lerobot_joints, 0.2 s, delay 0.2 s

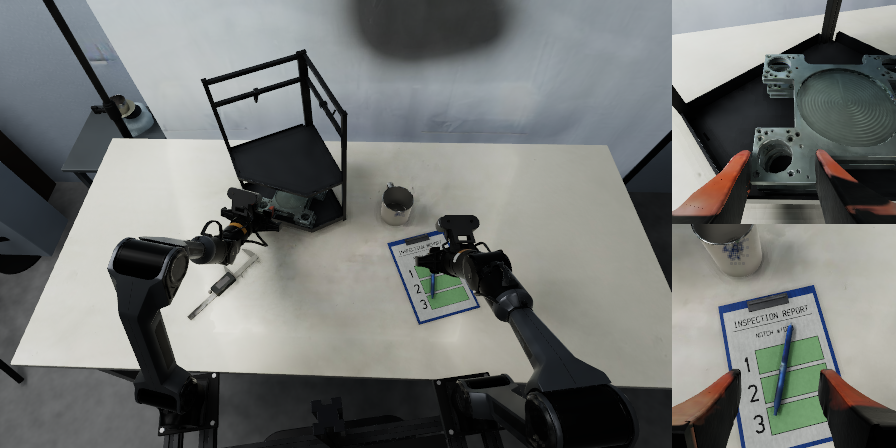R joints 2 72 -36 -2 30 6, 285 -263 138, 52 5 -85, 3 -100 -4, 60. L joints -16 116 -47 2 -30 1, 478 188 43, 81 -24 -53, -29 -96 -1, 44. Camera -102 -38 920, 52 2 -86, 2 -100 -2
{"right_j1.pos": 1.6, "right_j2.pos": 71.7, "right_j3.pos": -35.9, "right_j4.pos": -1.7, "right_j5.pos": 29.7, "right_j6.pos": 6.3, "right_grip.pos": 60, "left_j1.pos": -15.9, "left_j2.pos": 115.6, "left_j3.pos": -47.0, "left_j4.pos": 1.6, "left_j5.pos": -30.3, "left_j6.pos": 1.0, "left_grip.pos": 44}

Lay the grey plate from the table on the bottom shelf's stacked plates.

{"right_j1.pos": 1.6, "right_j2.pos": 71.7, "right_j3.pos": -35.9, "right_j4.pos": -1.7, "right_j5.pos": 29.7, "right_j6.pos": 6.3, "right_grip.pos": 61, "left_j1.pos": -16.3, "left_j2.pos": 116.1, "left_j3.pos": -47.0, "left_j4.pos": 1.1, "left_j5.pos": -30.4, "left_j6.pos": 1.5, "left_grip.pos": 32}
